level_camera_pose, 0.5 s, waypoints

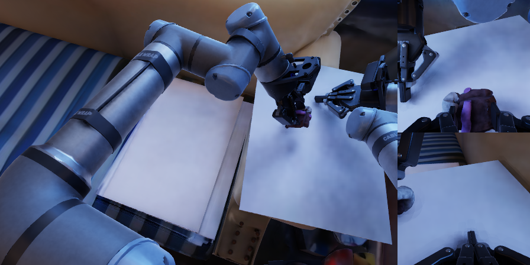R 367 639 405, -67 65 38, 49 0 87, 0. L 275 589 316, 59 74 -32, -48 1 -88, 46. Camera 875, 1 91 42, 100 -1 0
R592660351433565538549500587000 L569647329559574468452501412046

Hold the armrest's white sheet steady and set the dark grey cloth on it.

L577651324559574468452501412006
